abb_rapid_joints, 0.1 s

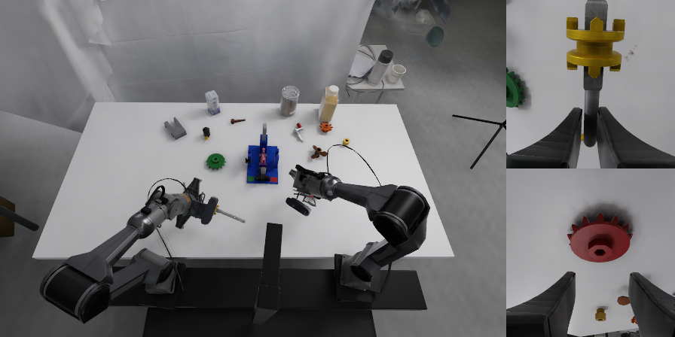R joints 60 94 -48 -39 53 -72, 268 -189 88, 39 -32 -86, 63 77 1, 42. L joints -26 58 -26 0 32 88, 205 201 99, 43 -19 -88, -80 36 -47, 10. Camera -173 38 927, 52 -2 -85, -1 -100 2
T_ROB_R: MoveAbsJ [60.1,93.7,-47.7,-38.9,52.7,-71.5], vmax, fine, tool0;
T_ROB_R: g_MoveTo 42.1;
T_ROB_L: MoveAbsJ [-25.9,58.4,-25.9,-0.2,32.0,88.4], vmax, fine, tool0;
T_ROB_L: g_MoveTo 9.7;

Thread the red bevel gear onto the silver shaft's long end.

T_ROB_R: MoveAbsJ [59.9,94.1,-47.7,-39.1,52.4,-71.7], vmax, fine, tool0;
T_ROB_R: g_MoveTo 41.7;
T_ROB_L: g_MoveTo 0.0;
